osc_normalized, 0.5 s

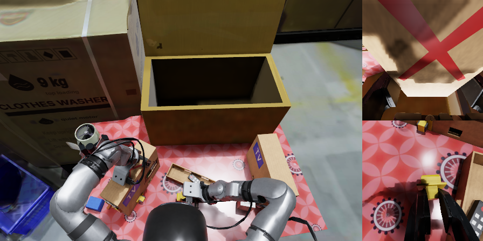R 221 -9 45, 6 71 -70, 100 -5 3, 16. L 326 154 158, 33 -17 -93, 47 89 0, 72. Camera 3 0 899, 55 1 -83, 0 -100 0

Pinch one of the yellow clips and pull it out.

[-0.173, -0.320, 0.050, -0.121, -0.022, 0.310, 1.00, 0.000, 0.000, 0.000, 0.000, 0.000, 0.000, 0.22]
